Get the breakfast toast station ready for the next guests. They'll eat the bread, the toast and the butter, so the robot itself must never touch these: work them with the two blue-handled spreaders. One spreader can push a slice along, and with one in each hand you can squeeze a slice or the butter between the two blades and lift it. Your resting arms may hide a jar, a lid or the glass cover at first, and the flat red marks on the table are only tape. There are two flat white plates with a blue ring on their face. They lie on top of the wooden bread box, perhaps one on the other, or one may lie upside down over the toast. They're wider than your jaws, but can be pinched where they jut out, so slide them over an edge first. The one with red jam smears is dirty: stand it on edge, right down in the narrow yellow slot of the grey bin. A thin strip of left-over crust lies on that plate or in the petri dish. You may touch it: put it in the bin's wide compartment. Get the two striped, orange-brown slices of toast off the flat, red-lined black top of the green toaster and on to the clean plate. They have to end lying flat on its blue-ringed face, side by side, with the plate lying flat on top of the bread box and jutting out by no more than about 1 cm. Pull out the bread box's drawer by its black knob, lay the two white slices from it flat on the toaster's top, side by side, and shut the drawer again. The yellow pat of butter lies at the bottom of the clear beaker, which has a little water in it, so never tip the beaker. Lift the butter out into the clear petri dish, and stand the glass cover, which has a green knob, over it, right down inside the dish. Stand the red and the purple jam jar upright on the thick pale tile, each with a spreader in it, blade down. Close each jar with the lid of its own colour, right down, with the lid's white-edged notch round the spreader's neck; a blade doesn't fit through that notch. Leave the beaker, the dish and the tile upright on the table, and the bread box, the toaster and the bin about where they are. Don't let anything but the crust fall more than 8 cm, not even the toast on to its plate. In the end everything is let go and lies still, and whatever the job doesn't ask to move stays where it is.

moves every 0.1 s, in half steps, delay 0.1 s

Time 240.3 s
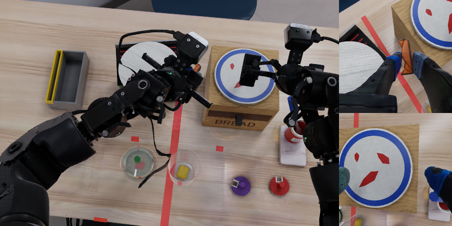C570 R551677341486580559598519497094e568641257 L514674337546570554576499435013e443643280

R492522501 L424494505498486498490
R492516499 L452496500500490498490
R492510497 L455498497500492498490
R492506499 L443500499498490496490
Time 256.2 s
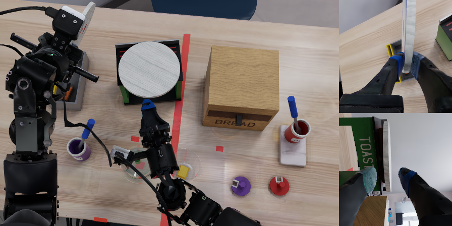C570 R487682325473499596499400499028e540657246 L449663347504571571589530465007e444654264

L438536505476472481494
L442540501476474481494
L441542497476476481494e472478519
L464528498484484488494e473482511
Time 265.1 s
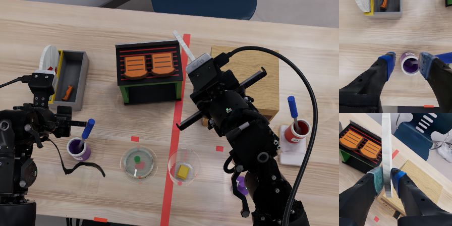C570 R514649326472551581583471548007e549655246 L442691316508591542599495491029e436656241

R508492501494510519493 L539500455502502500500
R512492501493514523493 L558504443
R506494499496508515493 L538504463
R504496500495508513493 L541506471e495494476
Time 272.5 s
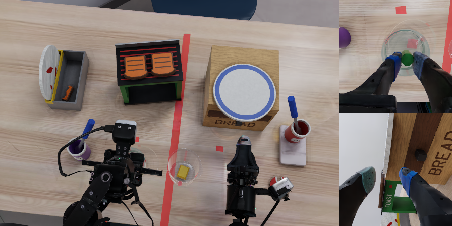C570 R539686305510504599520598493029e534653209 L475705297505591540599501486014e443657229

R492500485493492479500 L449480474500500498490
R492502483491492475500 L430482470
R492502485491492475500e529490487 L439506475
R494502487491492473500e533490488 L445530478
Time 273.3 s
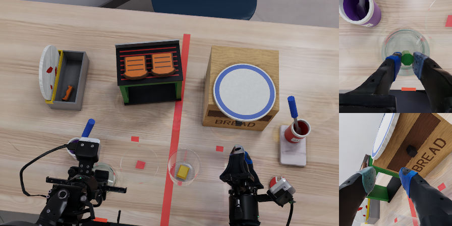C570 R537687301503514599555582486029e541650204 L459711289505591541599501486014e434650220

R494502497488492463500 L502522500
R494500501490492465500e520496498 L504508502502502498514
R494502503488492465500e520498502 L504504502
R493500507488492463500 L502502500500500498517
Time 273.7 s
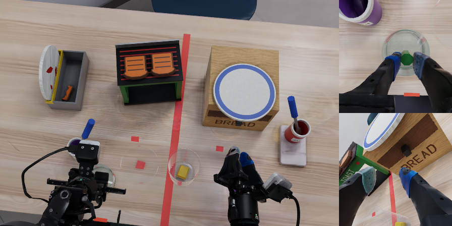C570 R536688300503521598573566483029e543649203 L459714290505591542599500486020e435650220

R493498511488492465500 L500502498500500498507
R496496515488492465500
R500494516490492465500
R500494520490490465500 L499478490
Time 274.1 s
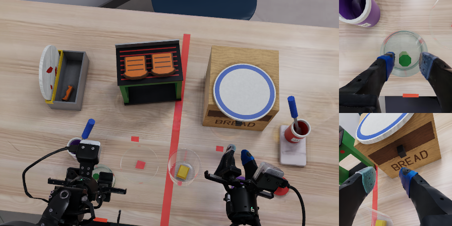C570 R536689302505529596588543482029e545649205 L459714290507591542599499486031e434650220

R503494522488490465500 L498454484
R505490526488490465500 L499440490502500504500
R507488527486490465500 L496442500505502505500
R514484531486490465500 L493450529510506515500
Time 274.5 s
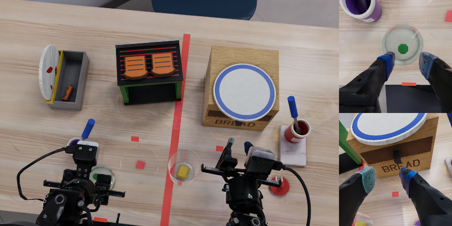C570 R537688307507539592598515487029e550651209 L459705287506591542599501485031e433649219

R518482532488490467500 L488460552515510524500e500516532
R511486521494494481500 L494462567519514524500
R501492508499498494500 L495468561515512522500
Re487502495 L499478540510508515500
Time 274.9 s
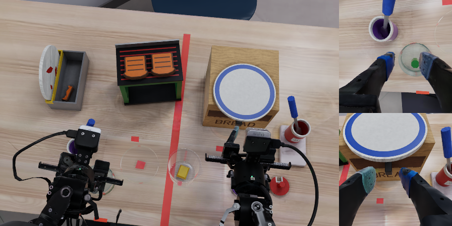C570 R540686311509542590600500491029e554652214 L456698298493586551596520480031e432651224

Re487502493 L498484532508508513500
L495488529506508513500
L496486531508506513500
L497488525505506511500
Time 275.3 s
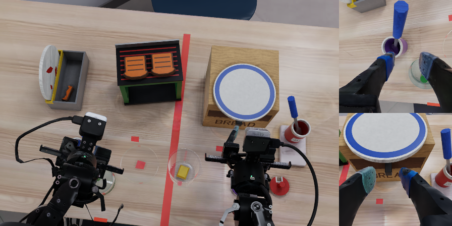C570 R540686311509542590600499491029e553652214 L455695305487582556593530477031e432652229

L498492518505504507500
L497496510
L499502508
L497506510500502502500
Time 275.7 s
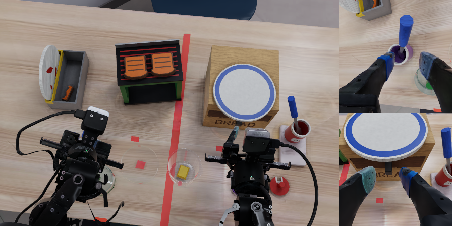C570 R540686311509542590600499491029e553652214 L455694307485581557591533476031e432653232

L498508514
L500508514500502504500
L501506510
L501504506
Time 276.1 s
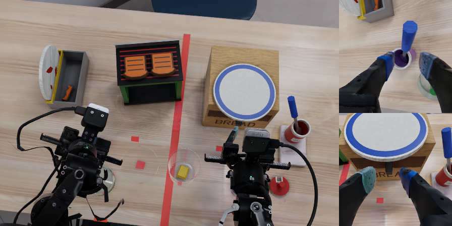C570 R540686311509542590600499491029e553652213 L454695309484580557590535476031e432654233

hold
hold
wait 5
R499500512 L501510508
R499498522 L500520514
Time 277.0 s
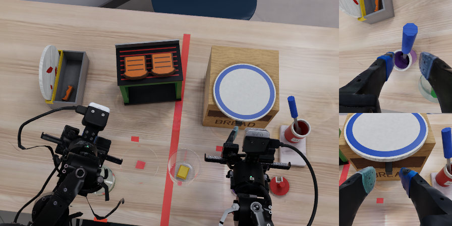C570 R540686311509542590600499491029e553652214 L454696310484580558590536476031e433654234

R500496530 L496524517
R501500526 L496524515500498500500
R499502524 L497518510
R499504522 L497516508
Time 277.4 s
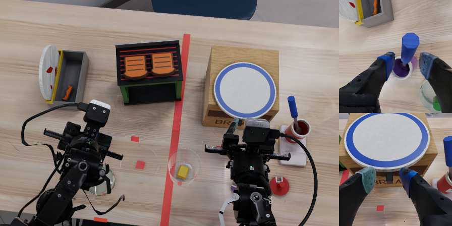C570 R540685316509541591600499490029e552654218 L453700313484580558590536476031e434655236

R501504522 L497508506500500500484
R501506522 L498504502500500500484
R501506524 L500500500500500498475
R501506522 L500500498500500498483
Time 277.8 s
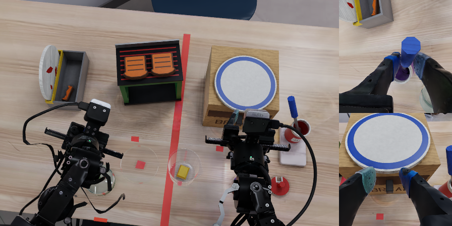C570 R540684321509541591600498490029e552655221 L453701314484580558590536476015e435655236

R497512488 L500500498500500500487
R495516454 L500500498500500500487
R493542444 L498500500500500500487
R499554460
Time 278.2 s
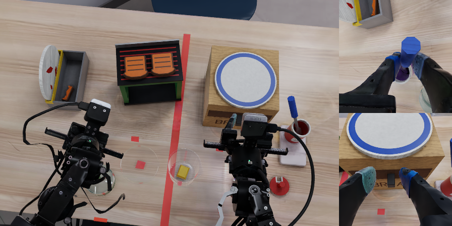C570 R539687317509542590600499491029e551655220 L453701314484580558590536476014e434655236

R500564468
R498556486 L498484496507500489490
R499542506 L495468495514500480490
R501522510 L487452493516498482490
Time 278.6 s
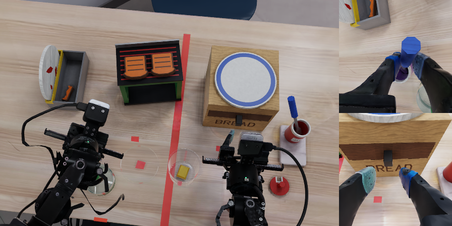C570 R540697312509542590600499491029e549654217 L454700314489579560592531477014e433654235

R501506506 L487446495516498482490
L490440499513500488490
L492446499507500495490
L496452500506500497490
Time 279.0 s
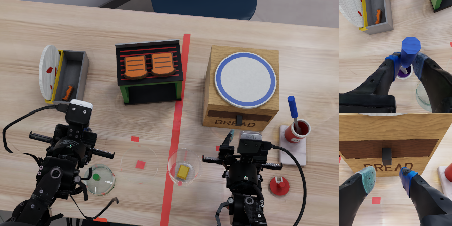C570 R540699313509542590600499490029e549655218 L452690313497574567595522480014e429651229

L496464500
L496470502502500500490
L498474502
L498476502
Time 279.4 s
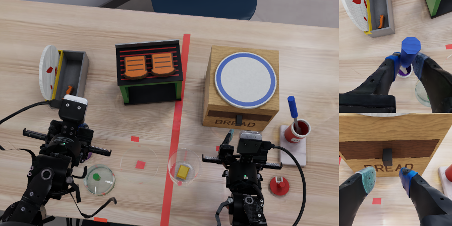C570 R540699314509542590600499491029e549655218 L452683312499574568596520480014e428650229

L498480502502500500490
L496480504
L495480505
L496480504504500500490
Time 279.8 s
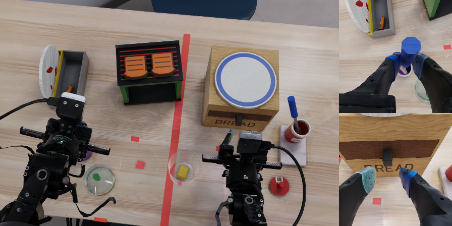C570 R540699314509542590600499491029e549655218 L452680312499574568596520479014e427649229

L498486504
L496494502
L496496500
L496496500
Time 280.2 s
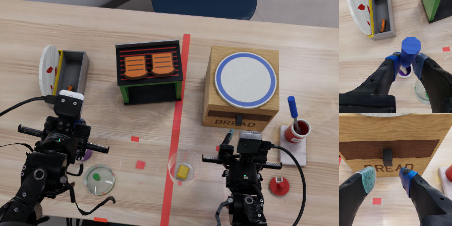C570 R540699314509542590600499491029e549655218 L452678313500573569596519480014e427649230

hold
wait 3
R499504510 L522496520499510494490
R500510520 L547492539497520488490
R500510520 L546490545499518488490
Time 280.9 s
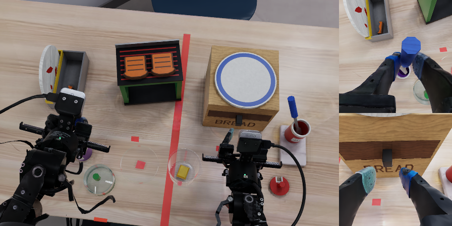C570 R540699315509542590600498491029e549655219 L455677315505573568595517475015e427650232

R500510518 L551490538496522484490
R500510518 L562492533494528481490
R500506514 L541492523499518488490
R499506510 L541494509499518488490
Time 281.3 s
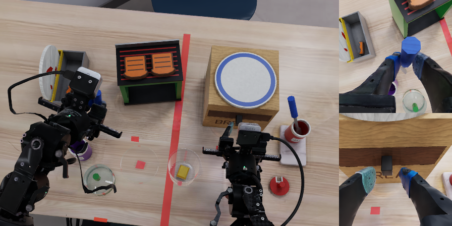C570 R540701319509542590600498491029e548656224 L466674323525572565591505458015e429652242

R499508510 L559494501496526482490
R499504510500498502487 L567488490495530478490
R498502504500500502487 L564486478495530478490
R500500500500500500475 L558490461496530480490
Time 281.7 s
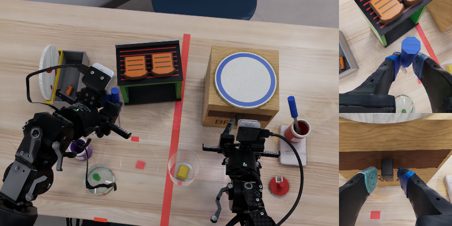C570 R540702321508542590600499491018e547657225 L478673320547570555581492441015e429652245

R502500500500500500482 L555488451496528480490
R500500500500500500487 L539492459496520486490
R500500500500500500487 L533492456499518488490
R500500500500500500487 L536492443498520486490
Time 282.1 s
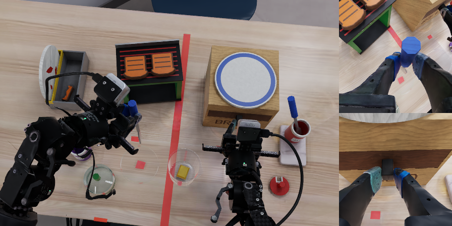C570 R540702321508542590600499491014e547657225 L486671312561565546570483431015e429652243

L537492435496522486490
L520496463497512492490
L507498489
R499500492
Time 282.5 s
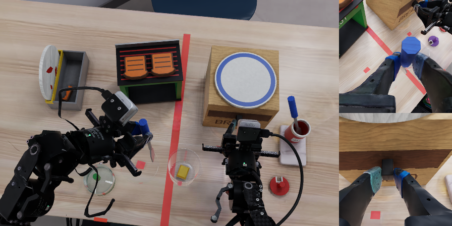C570 R540702321508542590600499491014e547657225 L492669303570561537560477424015e428652238

R498500486
R498502470
R497502456
R496502450
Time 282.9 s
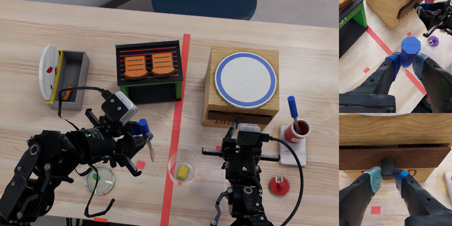C570 R540702316508542590600499491014e548656221 L492669303570561537560477424015e428652238

R496502450
R496502450
R496502450
R494502450
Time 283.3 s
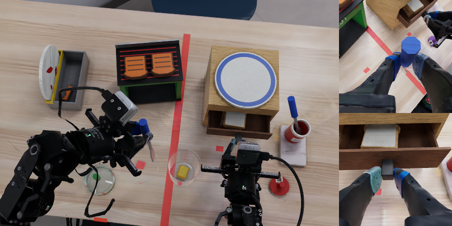C570 R539702308508542591600499491014e548654215 L492669303570561537560477424015e428652238

R494502450
R498502462
R499502474
R499502488
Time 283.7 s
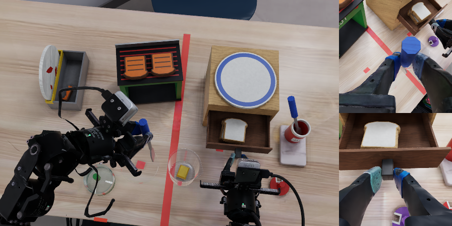C570 R538702300508541591600499491014e548651209 L492669303570561537560477424015e428652238

R499502494
R500502496500500500514
R500502496500500500512
R500502498498500500516
